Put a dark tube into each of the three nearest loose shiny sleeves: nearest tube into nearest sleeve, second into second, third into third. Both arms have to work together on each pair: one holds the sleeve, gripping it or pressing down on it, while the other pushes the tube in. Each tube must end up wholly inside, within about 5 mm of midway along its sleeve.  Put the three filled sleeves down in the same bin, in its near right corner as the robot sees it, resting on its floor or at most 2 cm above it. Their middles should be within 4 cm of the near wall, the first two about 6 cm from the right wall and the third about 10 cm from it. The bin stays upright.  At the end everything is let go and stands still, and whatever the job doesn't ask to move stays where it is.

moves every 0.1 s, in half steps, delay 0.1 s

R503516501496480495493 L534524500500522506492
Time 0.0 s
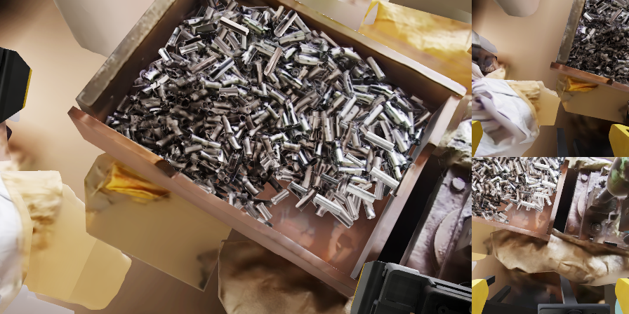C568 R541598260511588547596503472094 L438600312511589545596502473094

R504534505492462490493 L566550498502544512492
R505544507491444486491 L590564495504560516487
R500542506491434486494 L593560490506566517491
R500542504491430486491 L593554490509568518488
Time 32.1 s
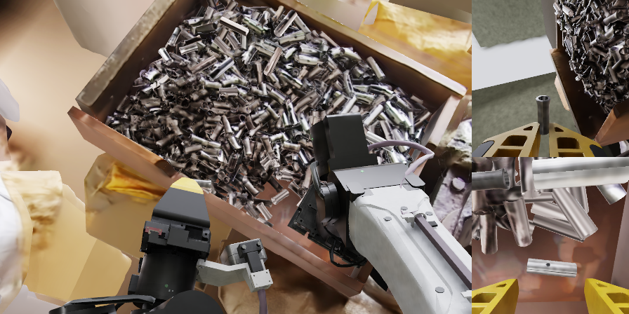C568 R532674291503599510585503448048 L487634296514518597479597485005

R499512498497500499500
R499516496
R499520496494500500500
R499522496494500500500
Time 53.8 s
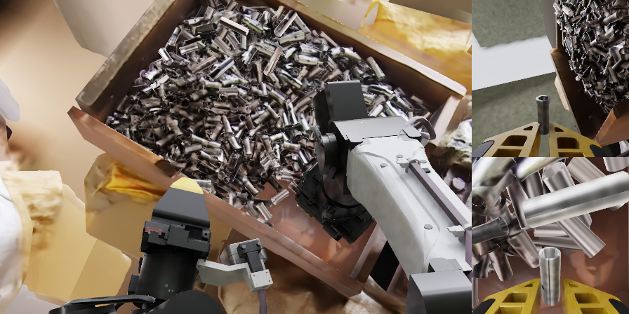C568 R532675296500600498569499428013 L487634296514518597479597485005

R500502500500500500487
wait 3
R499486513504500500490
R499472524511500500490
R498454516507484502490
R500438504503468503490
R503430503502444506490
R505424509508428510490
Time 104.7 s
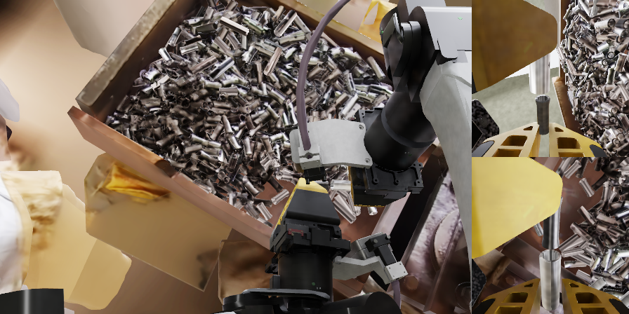C568 R536644297483597485496514599014 L520639298507516598480597486005

R491504499 L508502499
R497504499 L513504499
R500504500 L510502498
R500504500 L513502499
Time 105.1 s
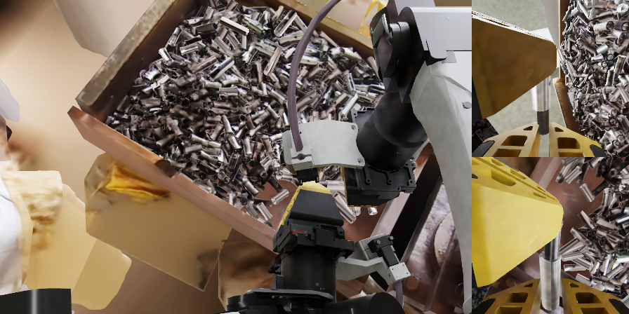C568 R534644297484598485495514599014 L522640298508516598479597486005

R500504500 L515502499
L517502500
R500504500 L511502500
L504500500
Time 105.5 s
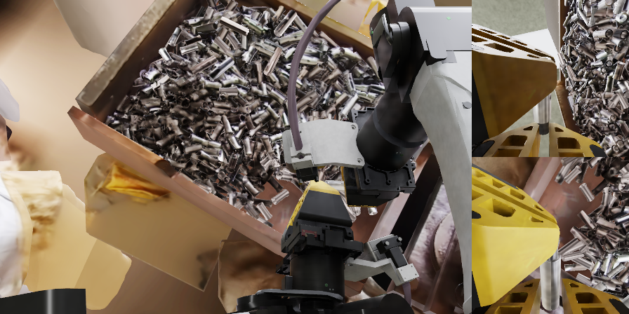C568 R534643297484598485497515599014 L524640298508516598478597486005

hold
R500504500
hold
hold
hold
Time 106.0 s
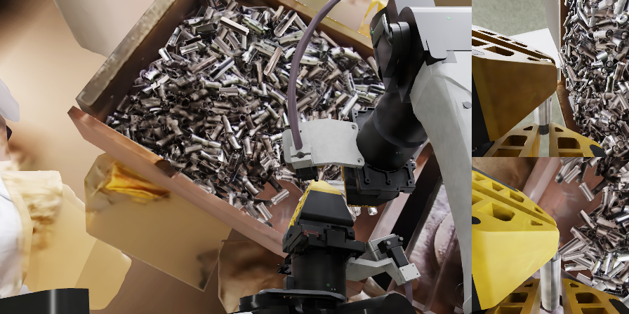C568 R534644297484598485497515599014 L524640298508516598478597486005

L502500499500500500519
L502500499500500500519
L488500496493506492514
R497502497 L477494496487514482500
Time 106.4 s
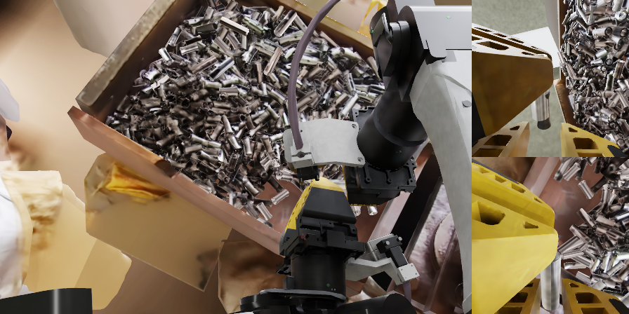C568 R535644297485598485497515599014 L524640298507516599477596486023

R497502497 L472500494466536449500
R499502496 L469502492446552420500
L486512492430568400500
L506528487421578393500
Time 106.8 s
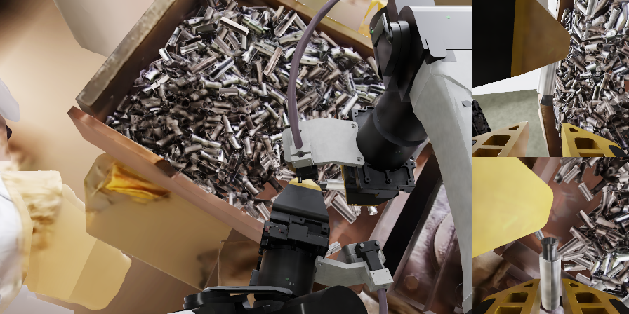C568 R534644297484597485497515599014 L519639297529525592501596473023

R501502497 L523538476436568422500
R501502497 L531542464452556452500
L529526463469538475500
L510520477480522488500
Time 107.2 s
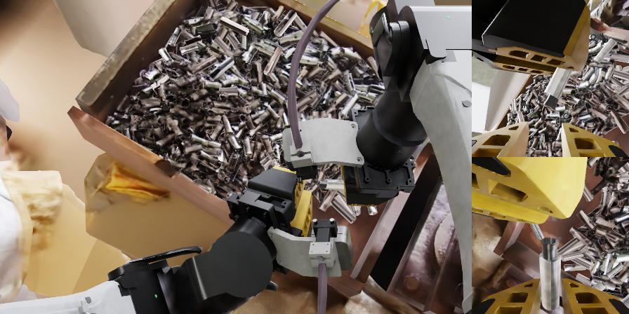C568 R534644297484597485497515599014 L521641298563529572527579445023

L497522486488512496500
L489522494491506499500
L486520497492504501500
L483520500494502502500
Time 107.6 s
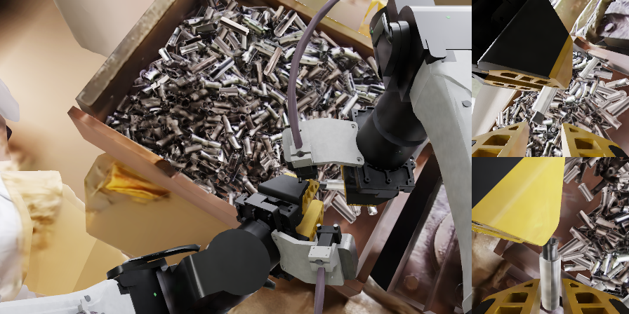C568 R534644297484597485497515599014 L524641295569529566526575440023

L487514499
L493506498
hold
L498494501
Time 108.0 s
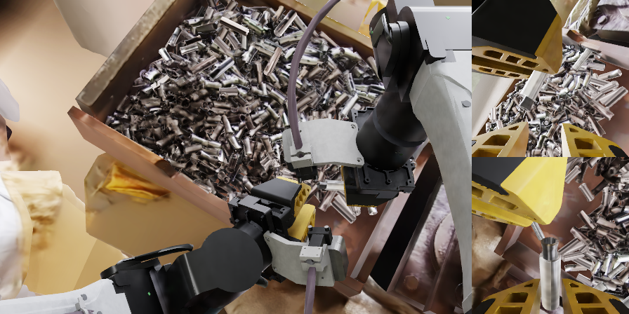C568 R534644297484597485497515599014 L522644295569532565524574438023

L498494501
L498494501
L498494501
L498494501
L499494503
L501496502
hold
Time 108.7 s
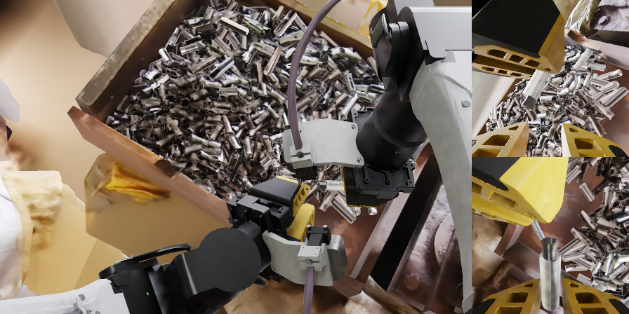C568 R534644297484597484497515599014 L522644295569532565524574438023

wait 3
R496500500500498500490 L502498499
R493500498 L502494499501500497500
R491500499500496500490 L502494499
R489500498 L502496499
R489500500
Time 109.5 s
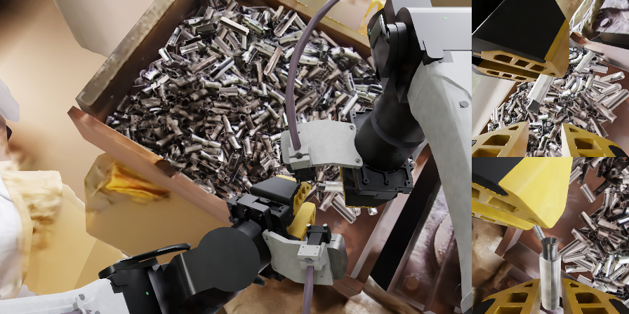C568 R534644297484597484496516599014 L522643295570531565525574438023

R494500500
R496498501
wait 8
L501502497498502501500
R498500501 L502506495
L502504495
L501504497
L500504500
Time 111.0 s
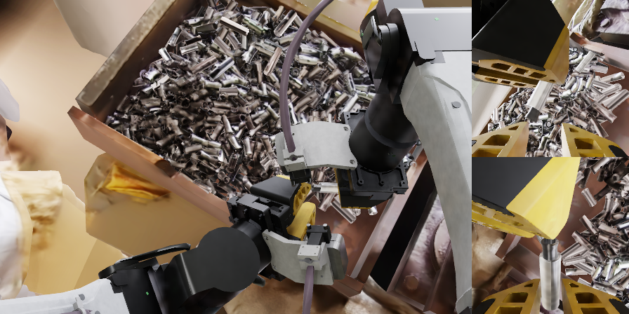C568 R532644296484597484495516599014 L522643295570531565525574438024

L501504497
L501504497
L500504500
L500504500
L501504497
L501504497
L500504500
L500504500
hold
L500504500
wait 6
L501506497499502503500
L500508496497504503500
L500506496
hold
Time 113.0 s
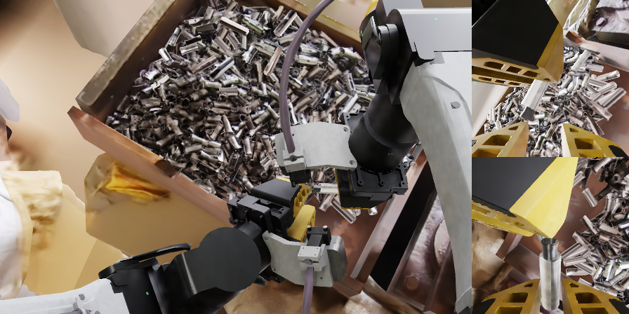C568 R532644296484597483495516599014 L522644295570532564524574436024

hold
hold
hold
hold
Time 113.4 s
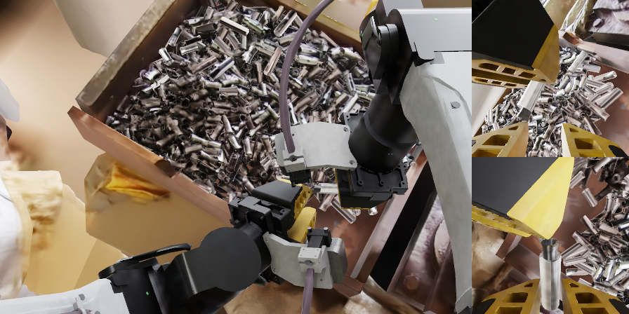C568 R532644296484597483495516599014 L522644294571533563523573436024

hold
R498498501500498500490 L500498500504502505506
L500498500509504507506
L501496502509504507500
L501494502508502503500
L501494502507502502500
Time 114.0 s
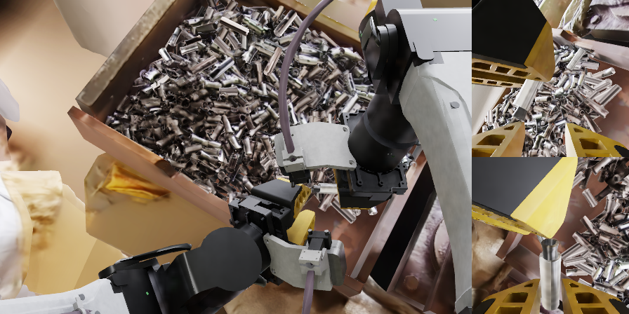C568 R532644296484597483495516599014 L522645294570534562520575437029

L501494502
R436498488502478499490 L501494502
R371498476502456499490
R438498489502478499490
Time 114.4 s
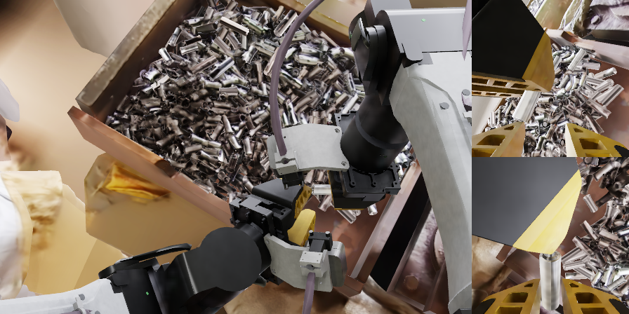C568 R529645297488598484490515598014 L521645294570534563519576438029

R511494496495512515490 L511488496
R523492493493524526490 L519484495500506496500
R526492496494522524490 L518484495500506496500
R530494501499516513490 L511486502
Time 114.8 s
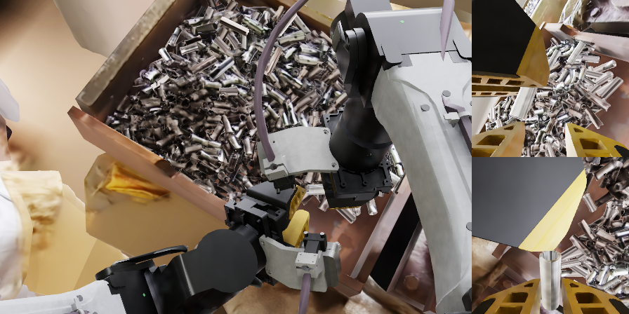C568 R530645297489598484490515598014 L521646294570534563519577438029

R536496499498516507490 L508490503
R528496500500512504490 L503494503525510520500
R518496497499508503490 L501496502548520542500
R507496497 L499500503569528562500
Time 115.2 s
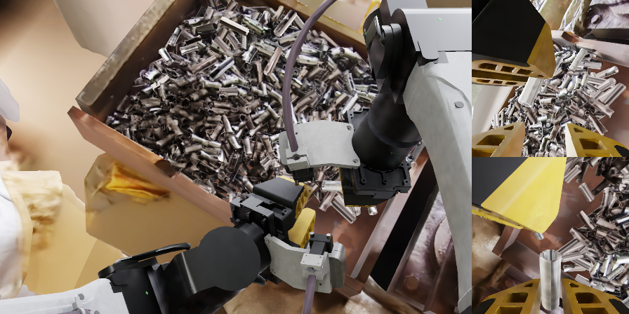C568 R534644297485598485496515599014 L522644294571533562514580442029

R507496497 L498502501581534572500
R507496497 L499500503561524554500
R507496497 L497500503538514533500
R506496498 L497500503519506516500
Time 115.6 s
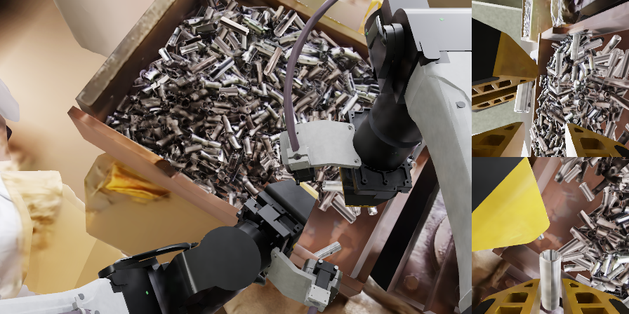C568 R534644297485598485496515599014 L522644294571533562482594471029

R504498499 L497502503509502507500
L499500503504500505500
hold
hold
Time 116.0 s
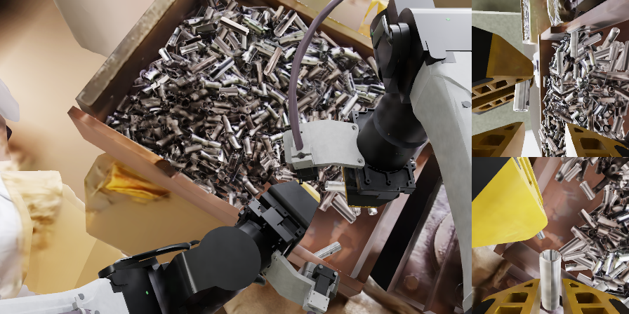C568 R535644297484597484497515599014 L522644294571533562477594477029

hold
L447498514
L397492527
R502508499500490500490 L361492534
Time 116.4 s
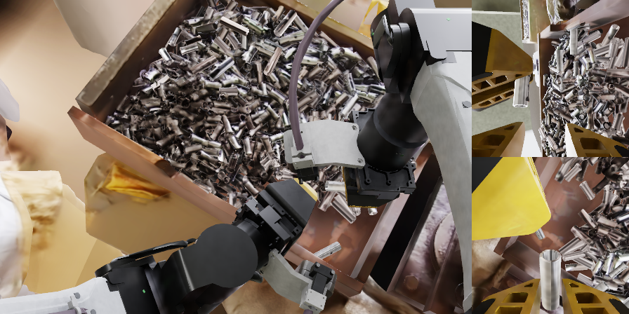C568 R535644297484597484497515599014 L519644296570533563477594477029

R502518499501480497490 L361496528496504501500
R499532496500468496490 L393506524486508509500
R495544491500458494490 L422508521478512515500
R494550490501448491490 L466500528469512520500
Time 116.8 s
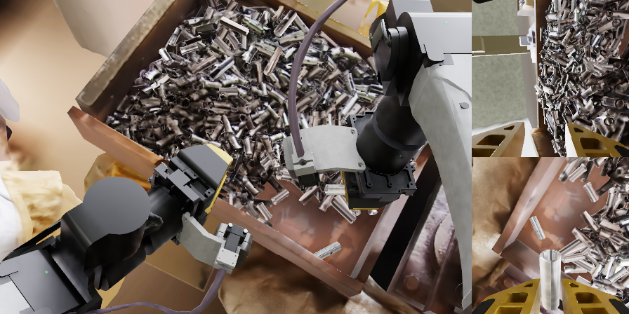C568 R535646296484597484490515598014 L495643304564540566474592470029

R491554486500442489490 L499476543467510521500
R488554485499440487490 L527464558464506522495
R490554485499440487490 L532480563458502529495
R492558486499446487490 L534488566455498532495
